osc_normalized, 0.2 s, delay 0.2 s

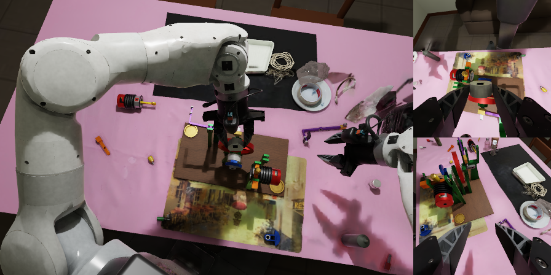R 519 -176 206, -3 54 -84, 100 6 1, 46. L 385 49 262, -36 -35 -86, -46 87 -16, 39. Camera 152 -5 960, 28 17 -95, 53 -85 0

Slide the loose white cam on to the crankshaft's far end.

[0.000, 0.000, 0.000, 0.000, 0.000, 0.000, -0.14, 0.243, 0.082, -0.136, 0.159, -0.120, -0.046, 1.00]
